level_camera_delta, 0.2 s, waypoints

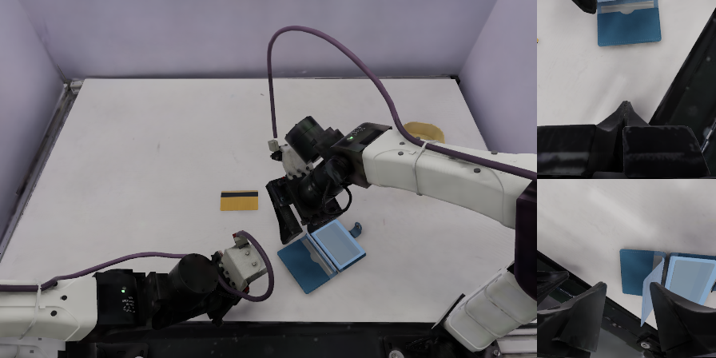R 55 620 336, -38 92 11, 81 28 51, 55. L -43 651 233, 68 58 45, 53 3 -85, 0. Camera 705, 0 80 59, 100 0 0

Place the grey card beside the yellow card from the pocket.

R473531484495500493507 L517477508505498488500
